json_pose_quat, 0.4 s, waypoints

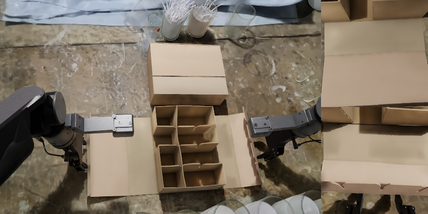R 399 -266 34, 1 25 -97, 100 -3 0, 53. L 419 207 32, -1 -24 -97, -100 4 0, 53. Camera 163 192 859, 40 -21 -89, -14 -97 17
{"right": {"position": [0.399, -0.266, 0.034], "rotation": [0.088, -0.713, -0.690, -0.090], "gripper": 0.053}, "left": {"position": [0.419, 0.207, 0.032], "rotation": [0.090, 0.686, -0.717, 0.084], "gripper": 0.053}}

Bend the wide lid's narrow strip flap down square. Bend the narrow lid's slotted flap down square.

{"right": {"position": [0.400, -0.268, 0.029], "rotation": [0.120, -0.709, -0.684, -0.122], "gripper": 0.056}, "left": {"position": [0.421, 0.205, 0.029], "rotation": [0.126, 0.683, -0.709, 0.121], "gripper": 0.056}}
